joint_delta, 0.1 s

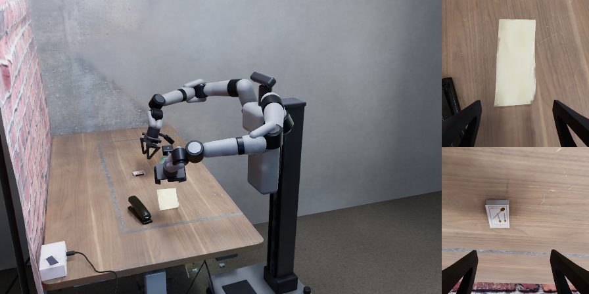R joints -66 55 -53 -96 -52 -57 -52, 540 -194 108, 34 2 -94, -7 100 0, 70. L joints -60 55 -49 -84 27 1 -82, 537 175 127, -11 -64 -76, -99 17 0, 71. Torso joints 590. Base. Camera 931 1643 819, -36 -87 -34, -92 39 0

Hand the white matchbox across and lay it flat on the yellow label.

R504500501500490500504501 L500500500500500500500501 B500500500
